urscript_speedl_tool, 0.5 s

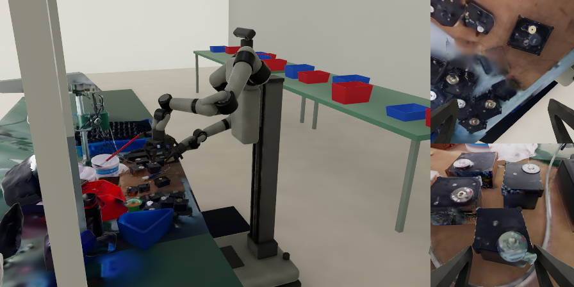R -276 791 1900, -78 43 -46, -51 0 86, 62. L -247 650 1597, 0 100 0, 57 0 82, 89. Base. Camera 814, 0 34 94, 100 0 0

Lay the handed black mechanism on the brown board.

speedl(in_tool([0.020, -0.004, -0.025, 0.01, 0.04, -0.01]), a=5) # right
rq_move(68) # right
speedl(in_tool([-0.001, 0.000, 0.000, 0.00, 0.00, 0.00]), a=5) # left
rq_move(1) # left
set_base([0.000, 0.000, 0.000])
